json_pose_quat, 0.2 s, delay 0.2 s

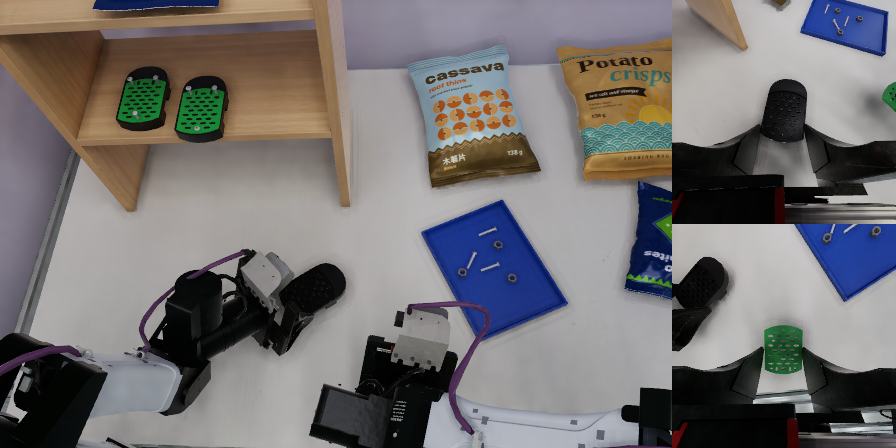R 160 -33 56, 70 -5 -71, -17 -98 -10, 60. L 278 130 30, 61 -66 -44, -72 -69 4, 67. Camera -14 -12 852, 46 9 -88, 4 -100 -8
{"right": {"position": [0.160, -0.033, 0.056], "rotation": [0.012, -0.919, 0.096, -0.381], "gripper": 0.060}, "left": {"position": [0.278, 0.130, 0.030], "rotation": [0.223, 0.783, -0.325, 0.481], "gripper": 0.067}}

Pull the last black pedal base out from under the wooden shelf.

{"right": {"gripper": 0.019}, "left": {"position": [0.284, 0.122, 0.027], "rotation": [0.231, 0.763, -0.338, 0.501], "gripper": 0.027}}
